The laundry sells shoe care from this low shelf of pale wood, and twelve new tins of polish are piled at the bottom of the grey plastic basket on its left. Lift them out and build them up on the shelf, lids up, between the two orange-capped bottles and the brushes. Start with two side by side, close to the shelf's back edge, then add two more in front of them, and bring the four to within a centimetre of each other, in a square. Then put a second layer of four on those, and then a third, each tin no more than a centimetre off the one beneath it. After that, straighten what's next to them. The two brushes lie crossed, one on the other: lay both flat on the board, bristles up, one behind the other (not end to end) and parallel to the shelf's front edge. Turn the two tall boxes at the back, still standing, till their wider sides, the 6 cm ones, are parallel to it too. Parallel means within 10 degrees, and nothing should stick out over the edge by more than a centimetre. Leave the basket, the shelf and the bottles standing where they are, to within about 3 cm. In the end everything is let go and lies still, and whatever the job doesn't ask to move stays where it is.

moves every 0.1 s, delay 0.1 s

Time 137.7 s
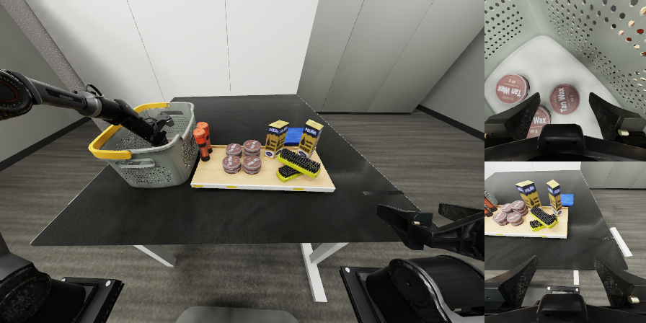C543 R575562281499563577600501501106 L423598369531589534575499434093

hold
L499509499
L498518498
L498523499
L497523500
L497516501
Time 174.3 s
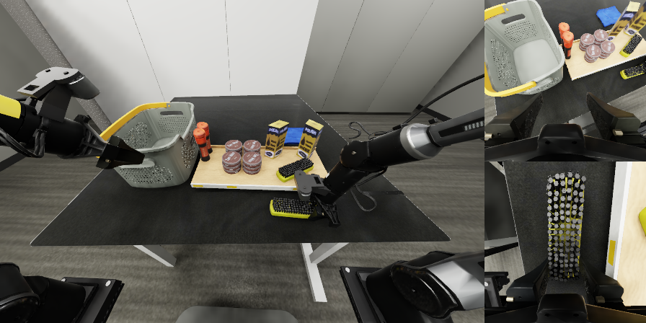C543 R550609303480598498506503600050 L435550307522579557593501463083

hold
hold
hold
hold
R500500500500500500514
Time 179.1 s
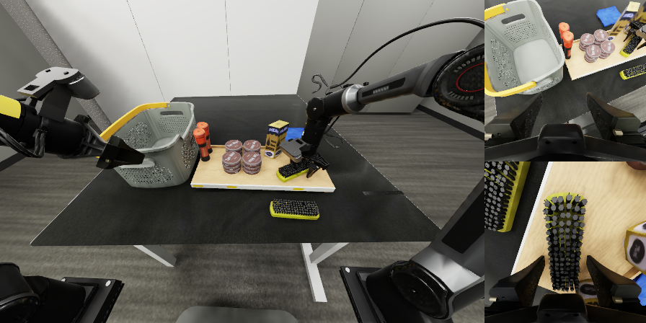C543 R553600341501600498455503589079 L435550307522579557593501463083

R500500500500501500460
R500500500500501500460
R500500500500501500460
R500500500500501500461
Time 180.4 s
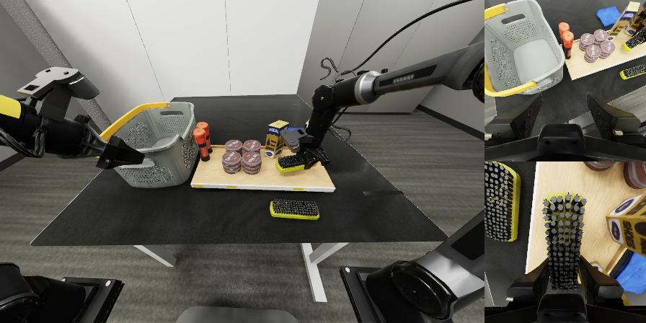C543 R551591341501600507485493599049 L435550307522579557593501463083

R482505507512525502490
R491508506508515501490
R495511504506508501490
R496510504504503501490
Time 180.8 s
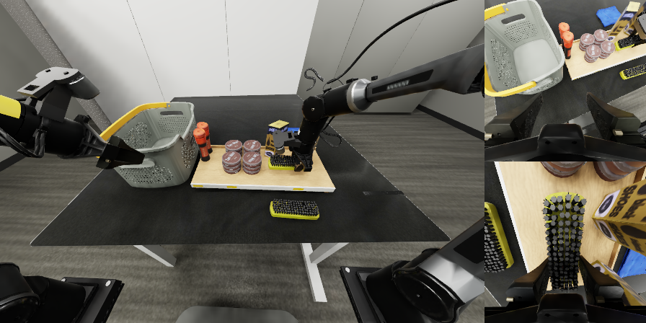C543 R547595343503599515506484599049 L435550307522579557593501463083

R496510503
R496505503
R496501503
R496498503
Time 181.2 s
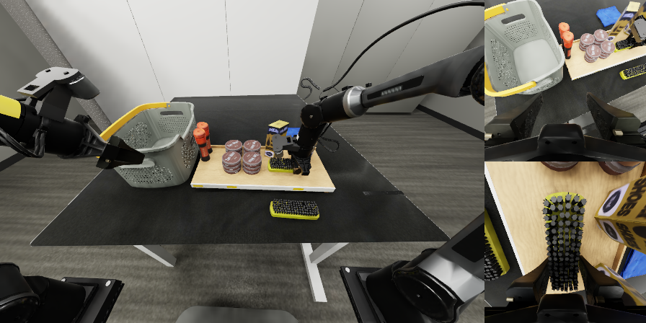C543 R547598343503599516507484598049 L435550307522579557593501463083

R496498502
R496498502
R496498502
R497498501
R498498501
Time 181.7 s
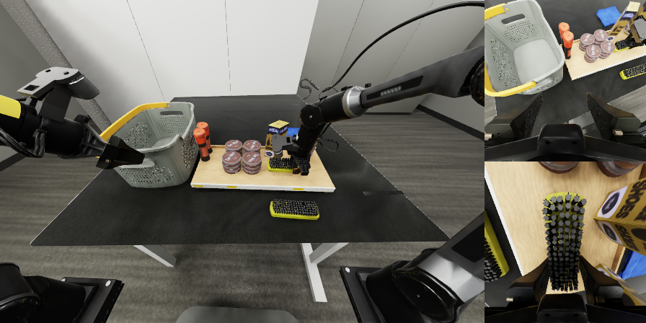C543 R547598343503599517507483598049 L435550307522579557593501463083

R499498501
hold
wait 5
R500499501500500500514
R500499501500500500512
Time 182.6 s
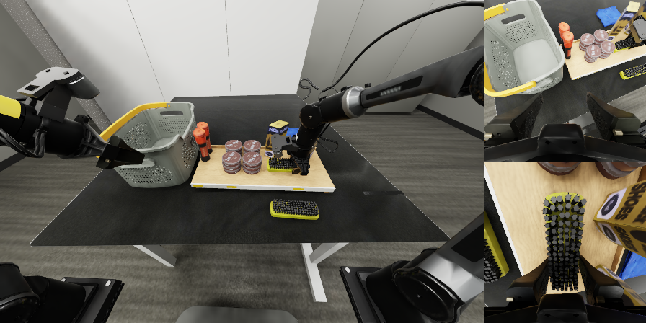C543 R546598343503598517507483598050 L435550307522579557593501463083

R500499501500500500510
hold
hold
hold
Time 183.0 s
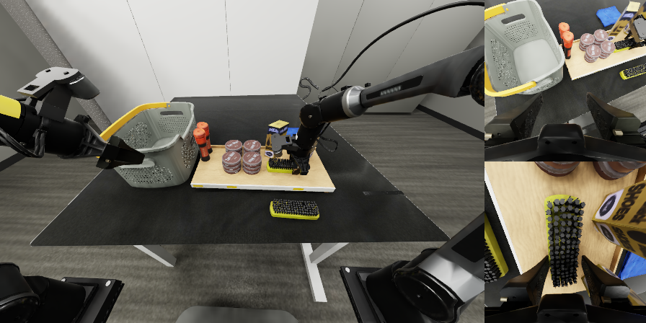C543 R546597344503598518507482598060 L435550307522579557593501463083

R500488499
R500475499
R494477475497500500506
R488485450494500501506
R482496429491501501510
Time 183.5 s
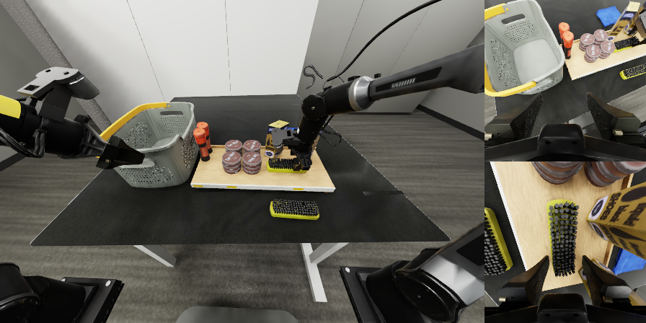C543 R545591341503598518506482598064 L435550307522579557593501463083

R481503420488503501507
R482510421487504500511
R483516424487504500508
R489524443488504500505
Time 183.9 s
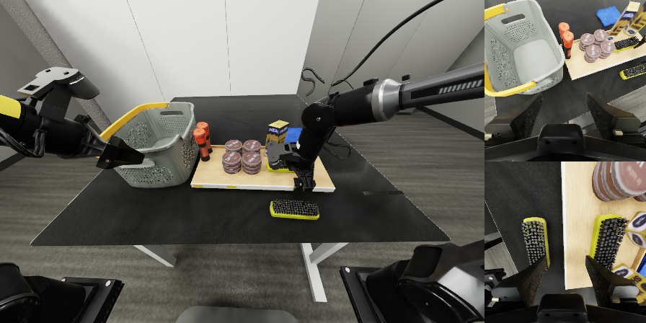C543 R537592315502600507507493600078 L435550307522579557593501463083

R493529460490504501500
R497521479493503501500
R498513490496502501500
R499507495
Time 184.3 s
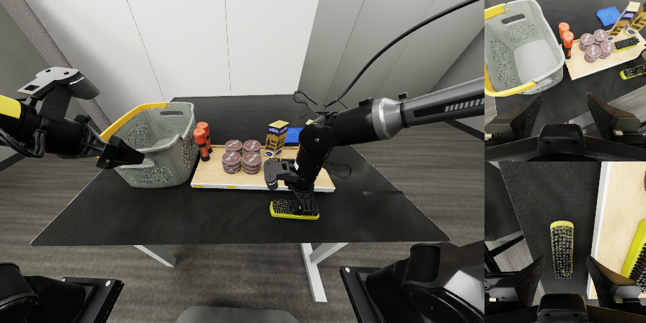C543 R536597306502600499510501600079 L435550307522579557593501463083

R500506496
R501506496
R501506496
R501505496
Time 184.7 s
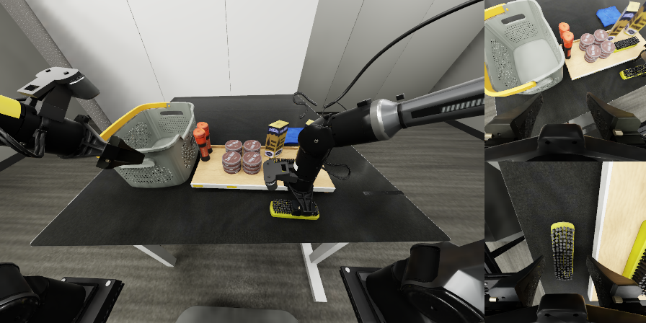C543 R536597305501600498510501599079 L435550307522579557593501463083

R501503498
hold
hold
hold
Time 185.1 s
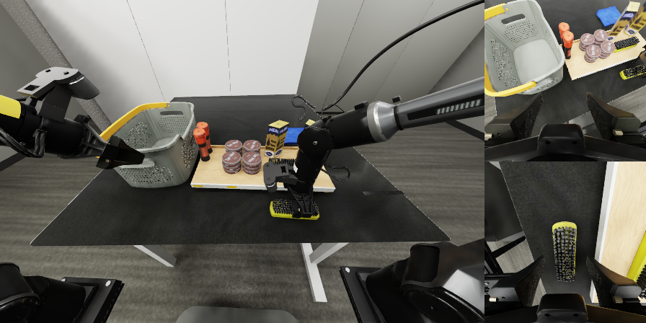C543 R536598305502600497510503599079 L435550307522579557593501463083

hold
R502512499
R503525499500499500500
R502529499
R501528501
R500519502
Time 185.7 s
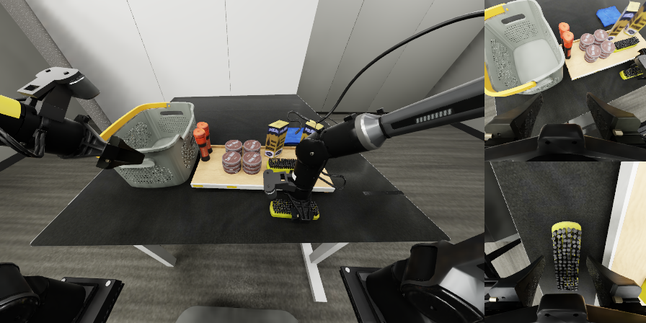C543 R536607303502600496510504599079 L435550307522579557593501463083

R500513502
R501506502
R501503502
R502501502
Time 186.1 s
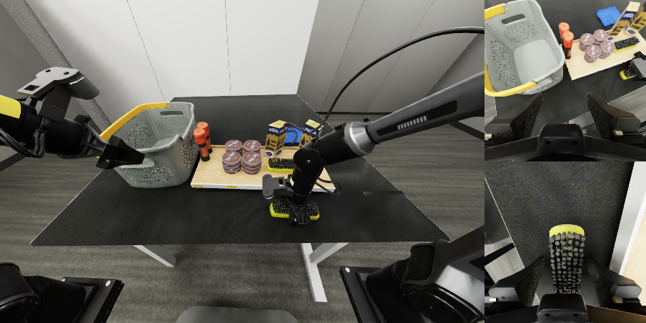C543 R536610303501600496510503599079 L435550307522579557593501463083

R502501502
R502501502
R502501502
R502501502
R502501501
R502500501501499499460
R501501501501499499460
R501500500500499499460
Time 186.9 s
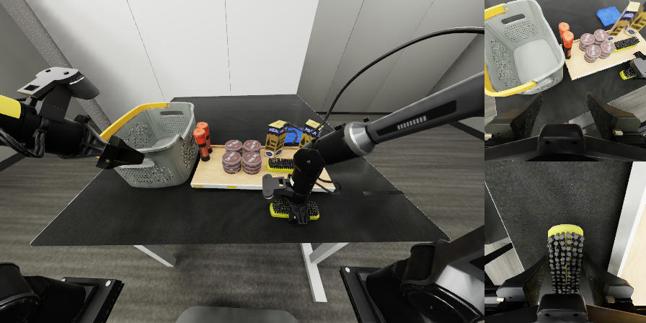C543 R536610304501600497510503600058 L435550307522579557593501463083

R501500500500500500461
R501500500500500500461
R500500499500500500461
R500486499
